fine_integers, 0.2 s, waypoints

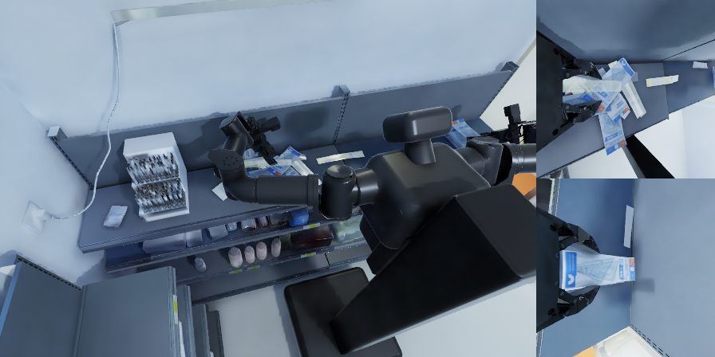R 332 -690 90, 68 4 -73, 5 -100 -1, 76. L 441 288 75, -9 -50 -86, -99 17 0, 51. Camera -367 512 1027, 59 -14 -80, -23 -97 0
33236,-68978,9030,-29032,-693,-11350,7581,44052,28754,7537,17395,-20588,4713,5074

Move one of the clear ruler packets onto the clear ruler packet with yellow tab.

34093,-69320,8306,-29000,-682,-11359,6204,44916,28588,6122,17407,-20552,4697,5025
